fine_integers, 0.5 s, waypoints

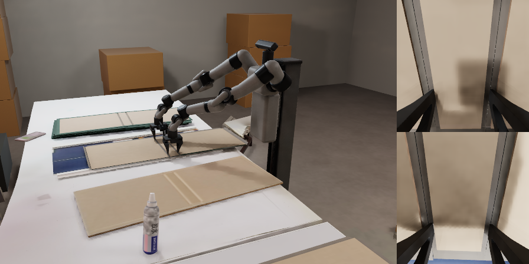R 502 -402 12, 0 2 -100, 100 3 0, 57. L 492 -138 19, 1 0 -100, -100 -1 -1, 57. Camera 1024 1688 829, -33 -88 -34, -94 35 0
50223,-40249,1225,-21811,-22410,-235,5730,49164,-13768,1867,-22247,22030,-94,5678

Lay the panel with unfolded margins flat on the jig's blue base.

50152,-40436,1825,-21688,-22454,-135,5655,49518,-12832,2467,-22404,21756,135,5626
